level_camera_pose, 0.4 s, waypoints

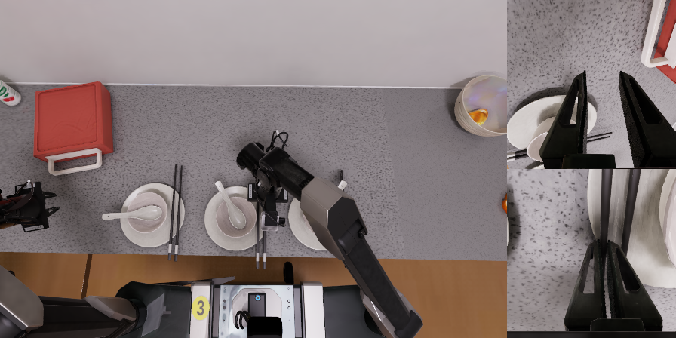R 37 808 140, -8 98 -18, -100 -8 1, 5. L -492 702 121, -6 95 31, -18 -32 93, 29. Camera 843, 0 96 28, 100 -1 0
R509702285492598482400492501005 L377676280494595531482468593029

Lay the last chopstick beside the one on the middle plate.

R509702285492598482400492501020 L377676280494595531482468593030
